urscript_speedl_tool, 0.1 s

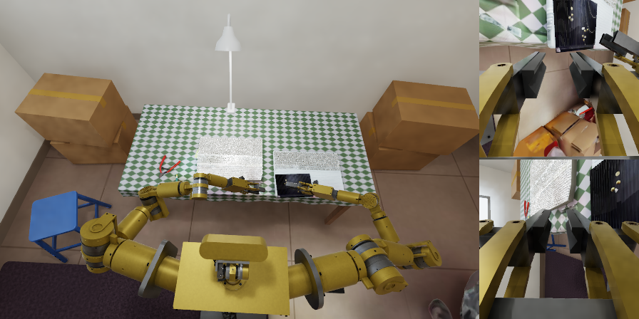R 278 1198 540, -79 46 40, 50 87 -2, 18. L 118 1204 511, 73 67 12, 68 -73 -3, 28. Camera 1330, 1 86 50, 100 -1 0

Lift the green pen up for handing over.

speedl(in_tool([0.000, 0.000, 0.000, 0.00, 0.00, 0.00]), a=5) # right
rq_move(205) # right
speedl(in_tool([0.000, 0.000, 0.000, 0.00, 0.00, 0.00]), a=5) # left
rq_move(171) # left
